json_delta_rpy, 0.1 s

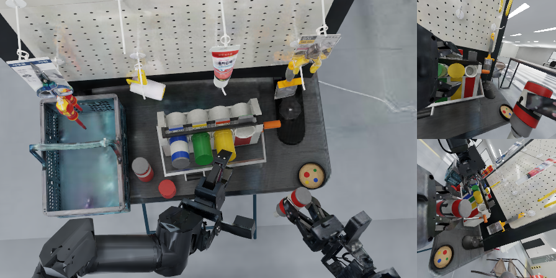R 440 -209 199, 80 55 -25, 39 -78 -49, 44. L 541 -46 218, 83 -44 -33, -39 -6 -92, 63. Camera 280 4 1603, 22 -1 -97, -4 -100 0

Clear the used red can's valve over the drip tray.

{"right": {"grip": 0.00}, "left": {"position": {"x": -4.5, "y": 5.3, "z": -1.9}, "rotation": {"roll": -0.8, "pitch": 1.3, "yaw": 2.0}, "grip": 0.54}}
